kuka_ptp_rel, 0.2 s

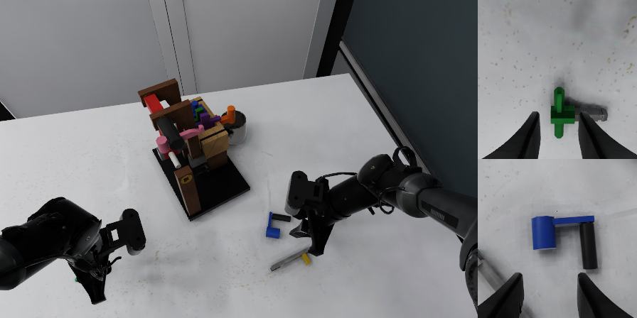R joints -5 103 -49 47 48 -103, 304 -216 62, 12 42 -90, 91 -40 -6, 36. L joints -28 103 -59 14 54 30, 288 194 59, 8 20 -98, -96 -25 -13, 29. Camera 81 -54 646, 57 -9 -81, -16 -99 0

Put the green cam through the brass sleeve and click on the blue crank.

R: PTP_REL {A1 0.15, A2 1.41, A3 -0.21, A4 1.67, A5 0.39, A6 -2.64}
R: GRIP(35.5)
L: PTP_REL {A1 0.04, A2 -0.01, A3 0.04, A4 -0.04, A5 -0.16, A6 -0.07}
L: GRIP(28.9)
